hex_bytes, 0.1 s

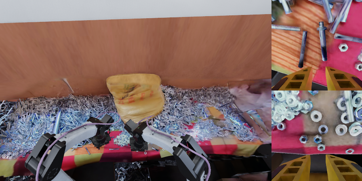R 13 829 292, -11 99 -3, 99 11 1, 22. L -201 834 324, -6 100 2, 89 4 45, 19. Camera 1189, 1 73 69, 100 -1 0

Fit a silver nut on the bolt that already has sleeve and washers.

7FE80481180C7F6811C3B7FF7FC81C8017F67EDCE3
